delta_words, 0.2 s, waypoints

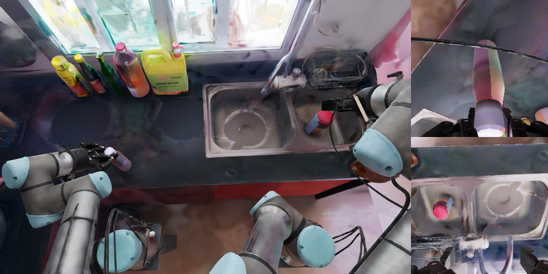R 376 575 342, -3 89 46, -100 -3 -1, 87. L -374 812 289, 45 77 46, -72 1 69, 38. Camera 987, -2 92 40, 100 2 0

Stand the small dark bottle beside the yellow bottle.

R open 1 L left 21 up 30 away 20 ccw 2 close 38
